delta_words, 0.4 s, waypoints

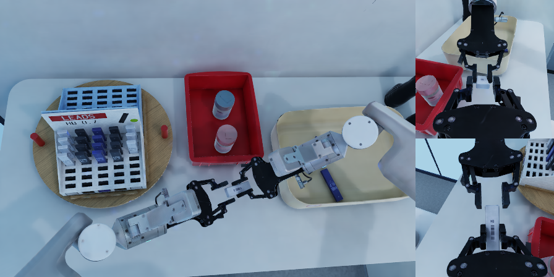R 141 715 166, -78 55 -29, -39 -8 92, 19. L 98 689 146, 90 21 39, 39 7 -92, 29. Camera 868, 9 93 36, 100 -10 0

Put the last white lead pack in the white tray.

R tipaway 0 close 13 L right 4 down 13 away 1 tipright 1 close 1
